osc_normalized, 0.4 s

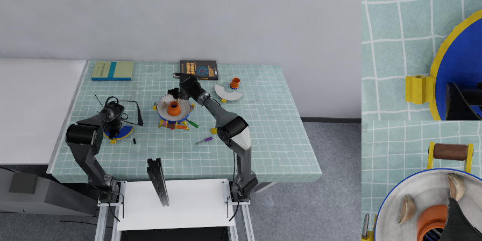R 437 -19 181, 43 16 -89, 2 -99 -17, 29. L 293 330 48, 0 27 -96, 100 -8 -2, 24. Camera -194 -8 968, 52 -2 -85, -1 -100 2

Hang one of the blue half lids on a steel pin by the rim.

[0.000, 0.000, 0.000, 0.000, 0.000, 0.000, 0.41, -0.001, 0.002, 0.044, 0.000, 0.000, 0.000, 1.00]
